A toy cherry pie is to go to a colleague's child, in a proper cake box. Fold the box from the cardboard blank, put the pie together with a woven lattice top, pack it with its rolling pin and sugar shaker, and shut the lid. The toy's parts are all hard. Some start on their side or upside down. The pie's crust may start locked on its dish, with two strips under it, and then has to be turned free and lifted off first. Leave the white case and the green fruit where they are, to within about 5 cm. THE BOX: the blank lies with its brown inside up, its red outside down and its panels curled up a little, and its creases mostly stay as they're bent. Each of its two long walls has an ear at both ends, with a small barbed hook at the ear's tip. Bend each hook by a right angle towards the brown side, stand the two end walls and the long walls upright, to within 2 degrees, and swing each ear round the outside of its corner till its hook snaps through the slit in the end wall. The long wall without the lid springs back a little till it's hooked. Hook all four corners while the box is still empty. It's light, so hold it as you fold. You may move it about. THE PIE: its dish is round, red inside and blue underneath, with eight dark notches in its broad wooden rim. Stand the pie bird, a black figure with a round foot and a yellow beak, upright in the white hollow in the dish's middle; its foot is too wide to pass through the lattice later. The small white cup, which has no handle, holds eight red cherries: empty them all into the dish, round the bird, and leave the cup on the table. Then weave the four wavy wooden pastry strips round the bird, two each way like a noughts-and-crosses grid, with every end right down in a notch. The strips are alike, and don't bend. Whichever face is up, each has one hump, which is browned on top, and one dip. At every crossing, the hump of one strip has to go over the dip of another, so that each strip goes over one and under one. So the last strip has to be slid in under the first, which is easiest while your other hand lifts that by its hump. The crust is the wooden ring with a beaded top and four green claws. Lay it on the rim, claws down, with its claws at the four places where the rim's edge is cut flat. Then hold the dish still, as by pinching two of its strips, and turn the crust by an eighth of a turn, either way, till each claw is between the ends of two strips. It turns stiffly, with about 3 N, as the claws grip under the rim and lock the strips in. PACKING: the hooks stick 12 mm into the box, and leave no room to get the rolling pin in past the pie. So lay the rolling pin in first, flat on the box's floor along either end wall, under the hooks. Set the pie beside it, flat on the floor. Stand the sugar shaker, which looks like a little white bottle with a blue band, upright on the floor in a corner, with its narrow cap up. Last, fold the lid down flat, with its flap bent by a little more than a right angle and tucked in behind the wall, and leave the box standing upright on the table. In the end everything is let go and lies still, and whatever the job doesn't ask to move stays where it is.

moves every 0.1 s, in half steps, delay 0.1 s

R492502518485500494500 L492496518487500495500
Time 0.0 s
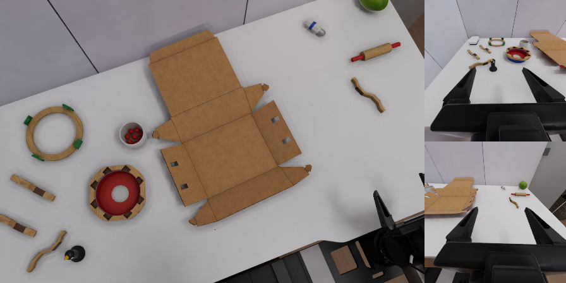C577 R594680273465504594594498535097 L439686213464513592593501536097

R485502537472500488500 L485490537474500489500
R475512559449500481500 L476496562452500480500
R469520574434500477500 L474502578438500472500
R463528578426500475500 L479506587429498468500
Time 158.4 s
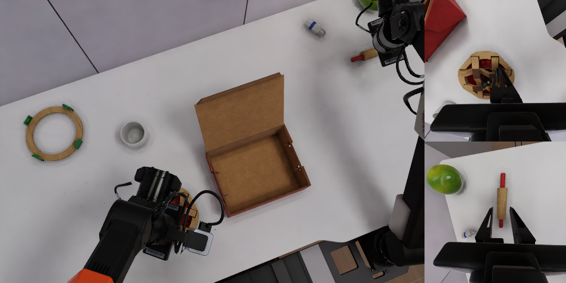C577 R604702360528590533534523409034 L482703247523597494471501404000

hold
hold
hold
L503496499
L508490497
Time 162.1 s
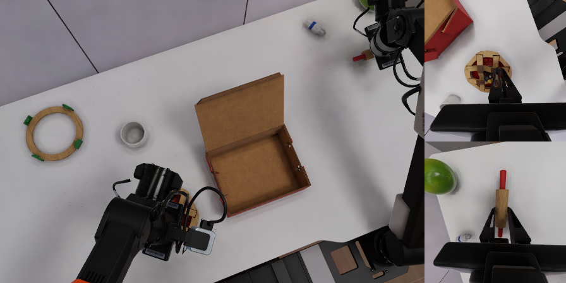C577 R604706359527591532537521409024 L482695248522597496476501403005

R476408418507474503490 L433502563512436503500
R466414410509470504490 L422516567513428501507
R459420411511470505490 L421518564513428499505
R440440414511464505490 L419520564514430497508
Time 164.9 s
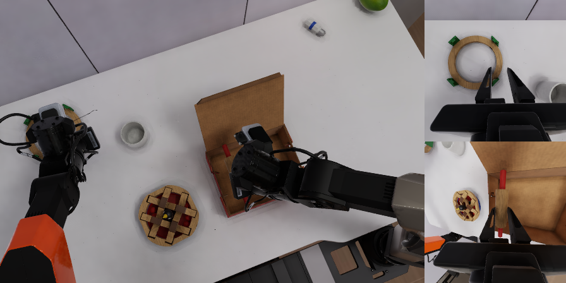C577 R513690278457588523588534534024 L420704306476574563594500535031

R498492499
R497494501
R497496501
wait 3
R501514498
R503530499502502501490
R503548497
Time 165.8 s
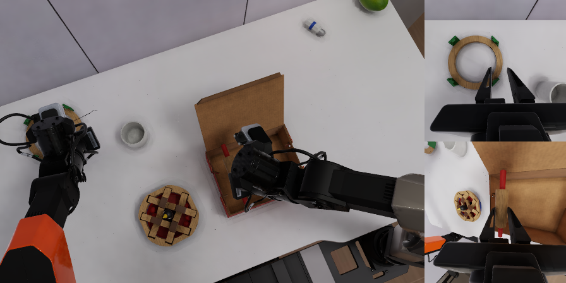C577 R512691278456587524587535534024 L420704306476574563594500535031

R502558494501504498490
R502560496
R502562496
R499556497
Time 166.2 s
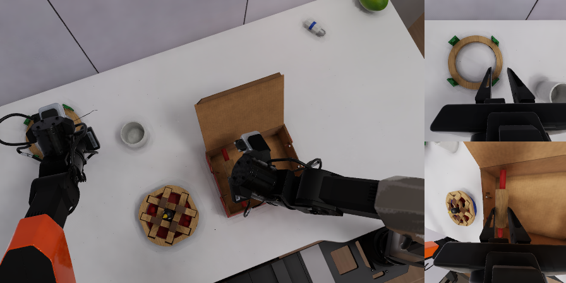C577 R512700277456586526588535533024 L420704306476574562593500535031

R494550498
R489534495
R483520493500500500490
R487514495
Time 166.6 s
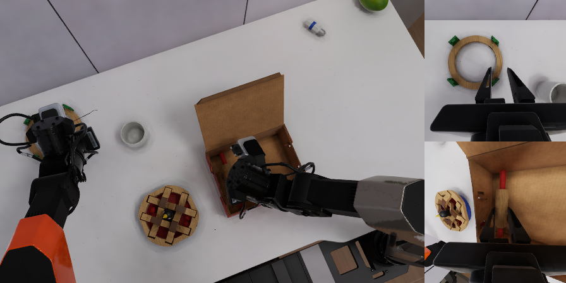C577 R511707276457586525588534533024 L420704306476574562593500535031

R494512498
R500510500499500497514
R502506501
R500506500
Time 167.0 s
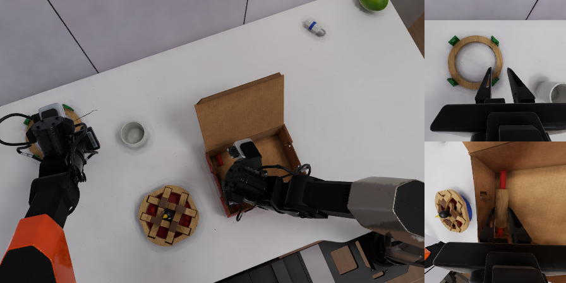C577 R510708276456586526587535534030 L420704306476574562593500535031

R500504500498500499492
R502506501498500499491
R502504501500500500494
hold
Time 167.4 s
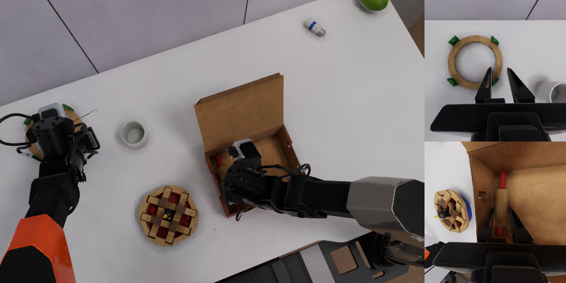C577 R510708276456586525588535534028 L420704306476574562593500535031

hold
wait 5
L501512507
L501524513499502497500
L499536519
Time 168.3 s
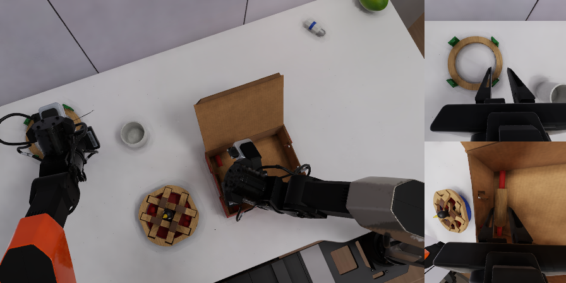C577 R510709276456586525588535534028 L420705307476574563594500535031

L494538524
L493528521
L496520516
L499510508500500500468
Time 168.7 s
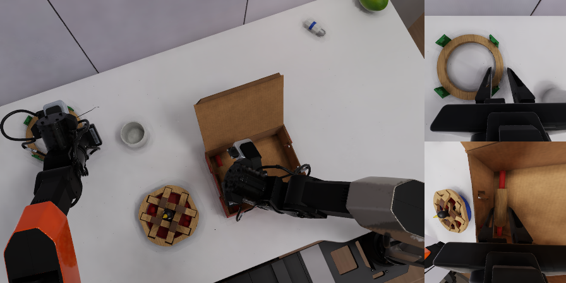C577 R510709276456586525588535534028 L419711310477575562594500535031

L500502506502500501468
L501498503502502501483
L502500501500502500485
L502500501500500500485
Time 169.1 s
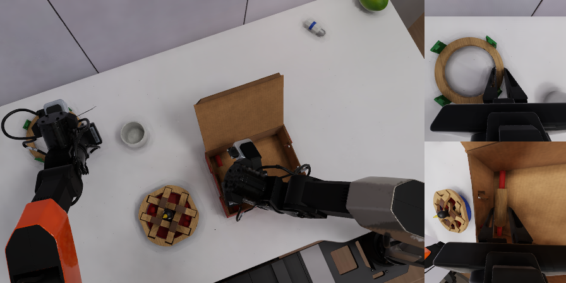C577 R510709276456586525588535534028 L419711311477575562594500535015

L502500501500500500485
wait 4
L502482501
L502462501
L510438498507496488490
L519418495515490476490
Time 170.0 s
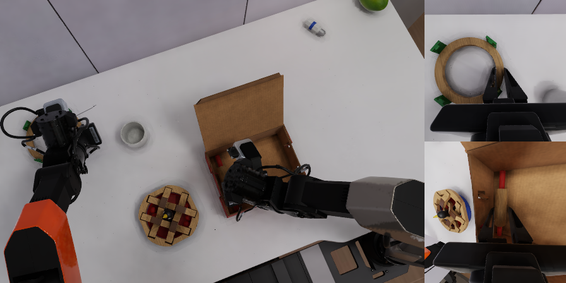C577 R510709276456586525588535534028 L420710310478577561594498535015

L538408486522484457490
L550408478527480442490
L554410470523480436490
L552410470518480436490
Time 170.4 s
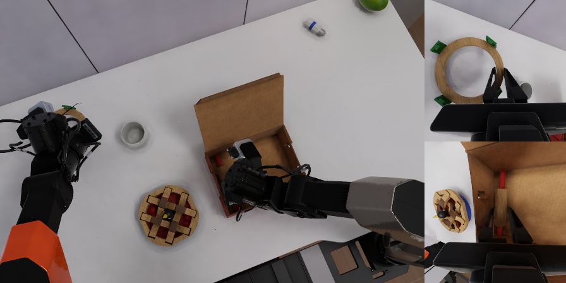C577 R510709276456586525588535534028 L429696308497573569581462544015

L553408472516482435490
L555410471512484436490
R503488497 L556414469507486436490
R509476495 L558416470505488435490
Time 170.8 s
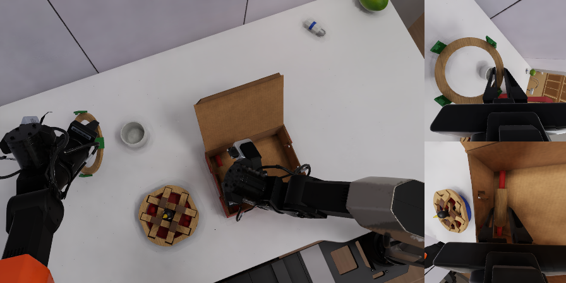C577 R510709276456586525588535534028 L440681303521563575546426549015

R515454491 L561426469500492433490
R515432489 L563434470497496434490
R508408490 L561448469491498433490
R504392491501500507500 L561456469487500434490
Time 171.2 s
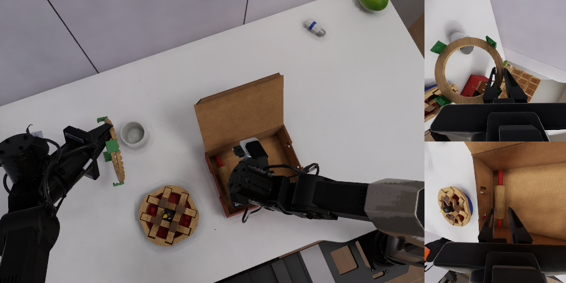C577 R513701274458587525588533533028 L452669297544550575502416555015

R486402498499500534500 L563466470480502433490
R472418504496496557500 L563470468477506436490
R472432510497496564500 L563474468473510439490
R469430511501494565500 L565474469471512440490
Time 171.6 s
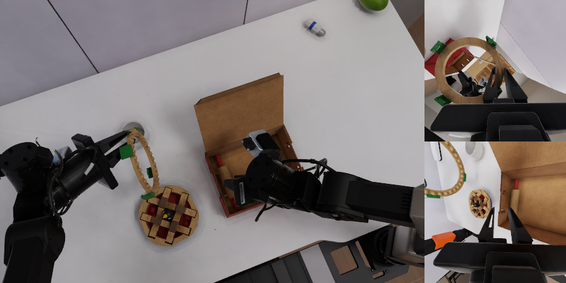C577 R509685274437575522577555534028 L464663291566534567464436568015

R468432508504492562500 L563478470467516445490
R470436509508492560500 L563482470464518450490
R478456506506492544500 L545486480473514465490
R487478505504494528500 L532492485483512478490
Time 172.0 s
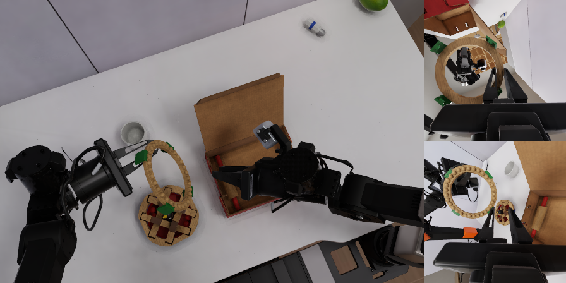C577 R502672276411541519545580540028 L476658286582520553453471583015

R492494503502498512500 L516496494491506490490
R497504501 L505500498
R498504499 L503500499
hold
